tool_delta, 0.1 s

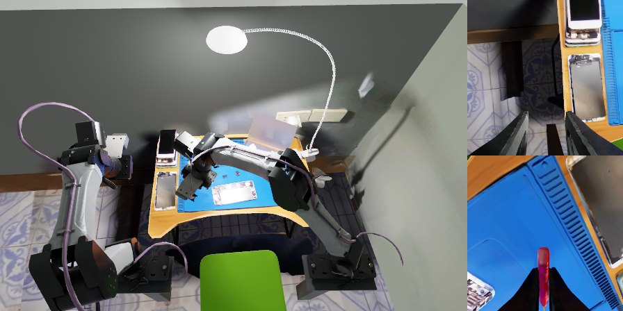R -110 842 443, -26 97 -1, -87 -23 44, 7. L -312 714 426, 2 89 45, 100 -2 1, 30. Camera 891, 2 83 56, 100 -3 0

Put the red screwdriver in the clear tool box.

R476496442495496518495 L500500500500500500501
